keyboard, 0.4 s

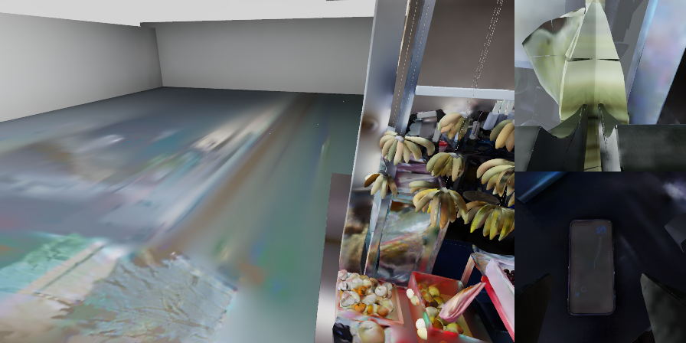R 2570 940 2999, 72 48 50, 56 4 -83, 86. L 1603 890 2972, -5 85 53, 99 10 -7, 9. Camera 1298, 0 41 91, 100 0 0

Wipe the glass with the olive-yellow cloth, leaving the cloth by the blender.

L> a17 f1 s54 q1 x9
